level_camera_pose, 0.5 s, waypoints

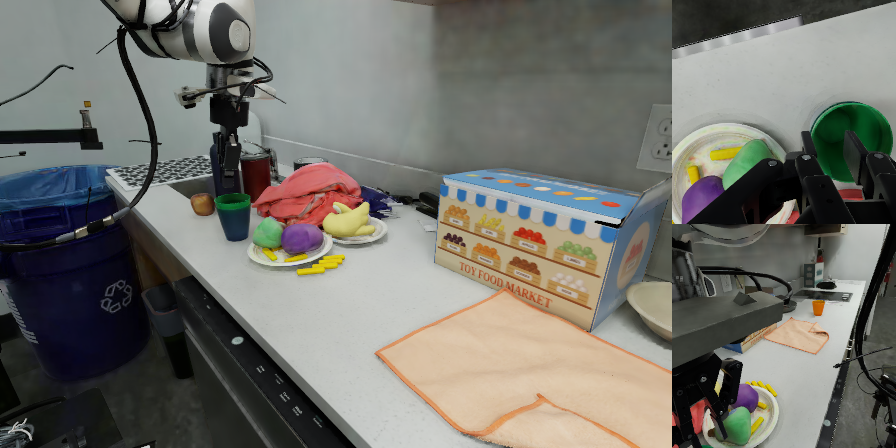R -235 201 767, -16 99 -3, -42 -4 91, 28. Camera 351, -1 37 93, 100 2 0
R441550442484599497458496591028

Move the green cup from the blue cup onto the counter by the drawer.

R441553448485599494459499591028
